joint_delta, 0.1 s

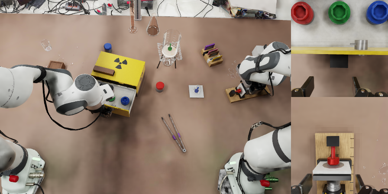R joints 6 5 -14 -152 6 156 -120, 418 -591 77, 0 0 -100, 96 26 0, 73. L joints -34 -4 -26 -154 5 152 -49, 227 178 120, 7 1 -100, -25 -97 -3, 65. Camera -198 -30 1184, 44 -1 -90, 2 -100 2

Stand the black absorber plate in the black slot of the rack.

R500492497496497498500500 L485471502500445476535499
